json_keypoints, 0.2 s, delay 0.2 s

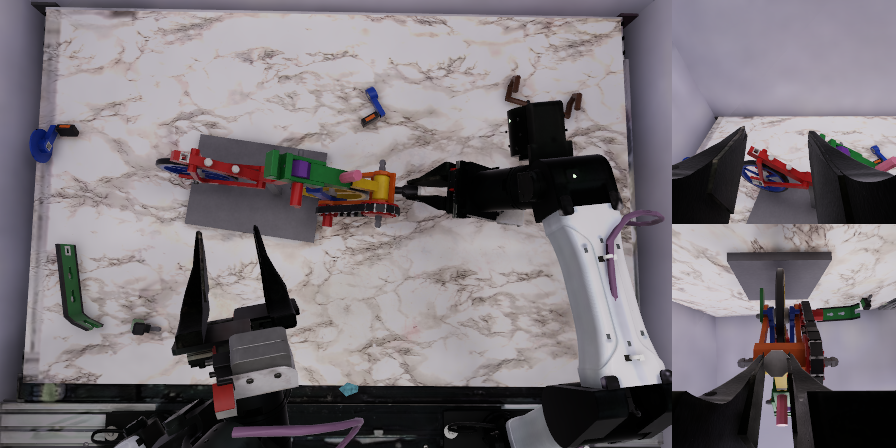R 406 -132 171, 4 59 -81, -100 10 2, 19. L 319 98 413, 98 13 17, 16 -97 -16, 46. Camera 301 0 853, 8 -1 -100, 0 -100 1
{"right": {"points": [401.4, -202.9, 267.8, 425.9, -134.3, 170.4, 387.1, -130.6, 171.1]}, "left": {"points": [202.3, 82.7, 392.5, 324.7, 66.3, 408.0, 314.2, 130.5, 418.8]}}

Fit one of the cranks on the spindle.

{"right": {"points": [401.4, -203.0, 267.7, 416.4, -133.4, 170.6, 396.5, -131.5, 170.9]}, "left": {"points": [232.0, 110.6, 387.9, 355.3, 109.1, 404.4, 339.0, 172.4, 402.2]}}
